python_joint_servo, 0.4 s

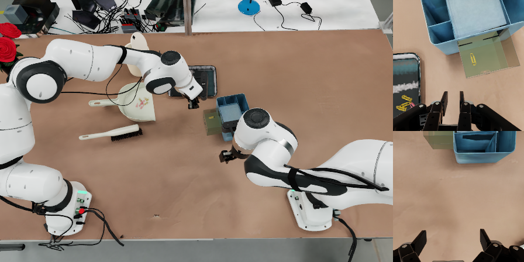R joints 39 -32 33 -161 24 131 42, 113 -196 186, 0 -1 -100, 19 -98 1, 88. L joints -11 44 -46 -105 37 144 22, 419 -39 106, 2 -26 -97, -100 8 -5, 24. Camera -192 -29 1141, 41 -1 -91, -2 -100 0
right.servo_j([0.688, -0.555, 0.578, -2.812, 0.419, 2.284, 0.737])
right.gripper.move(0.088)
left.servo_j([-0.193, 0.773, -0.807, -1.825, 0.645, 2.518, 0.388])
left.gripper.move(0.024)

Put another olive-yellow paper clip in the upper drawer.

right.gripper.move(0.089)
left.servo_j([-0.010, 0.732, -0.880, -1.928, 0.638, 2.438, 0.727])
